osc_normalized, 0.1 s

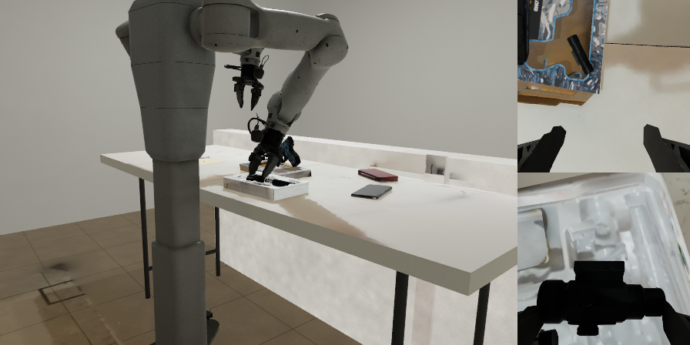R 251 -52 29, -49 3 -87, 22 97 -9, 75. L 458 204 251, -22 -13 -97, -97 11 21, 57. Camera -651 -938 282, 71 69 -18, 70 -72 0

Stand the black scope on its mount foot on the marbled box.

[-0.001, 0.001, 0.006, 0.000, 0.000, 0.000, 0.15, 0.000, 0.000, 0.000, 0.000, 0.000, 0.000, -0.42]
